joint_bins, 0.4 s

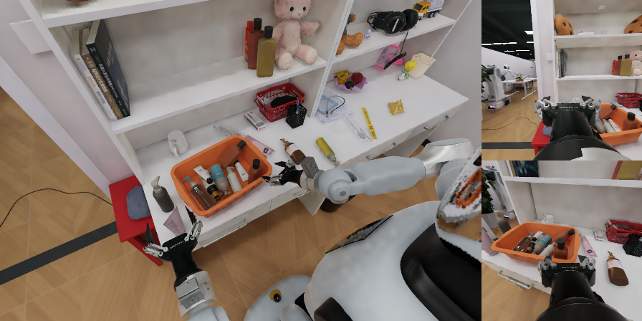R joints -37 32 -41 126 70 -15 53, 470 -140 143, 82 17 -55, 23 -97 4, 85. L joints 113 -79 -52 -144 -22 15 7, 408 274 332, 99 -9 -6, -9 -100 -1, 102. Camera 86 246 895, 51 -33 -79, -55 -84 0

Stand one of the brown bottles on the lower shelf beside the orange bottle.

126 129 129 128 129 128 128 216 128 128 128 128 128 128 128 255
